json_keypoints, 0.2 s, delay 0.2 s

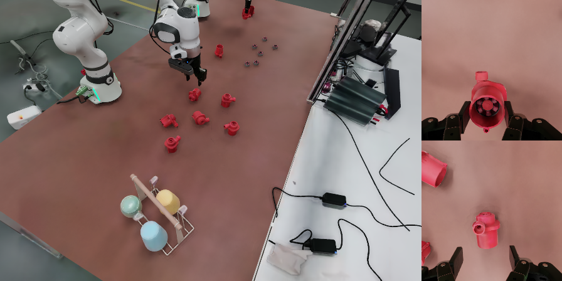R 406 -316 117, 2 10 -100, -100 8 -1, 67. L 347 574 123, -2 -1 -100, 39 -92 0, 45. Camera 853 -1126 859, -22 56 -80, 89 44 6
{"right": {"points": [404.0, -327.5, 236.4, 449.2, -319.5, 117.3, 362.6, -312.3, 116.7]}, "left": {"points": [349.3, 575.2, 243.2, 359.2, 544.0, 123.3, 333.8, 603.8, 123.2]}}

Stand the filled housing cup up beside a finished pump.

{"right": {"points": [409.5, -318.6, 230.4, 454.5, -309.8, 111.2, 367.0, -303.5, 110.9]}, "left": {"points": [336.1, 632.0, 241.6, 341.4, 619.9, 121.7, 331.9, 643.2, 121.6]}}
